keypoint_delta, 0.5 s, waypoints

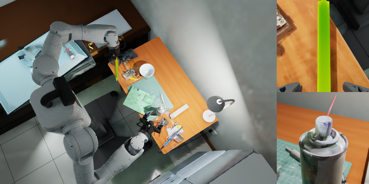R 116 1280 235, 53 38 76, 82 0 -57, 78. L -165 1352 637, 1 91 -40, -100 0 -4, 35. Camera 1393, 0 95 30, 100 0 0

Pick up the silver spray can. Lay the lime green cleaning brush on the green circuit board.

R529521544496501502503500497 L499518484504500500495500500
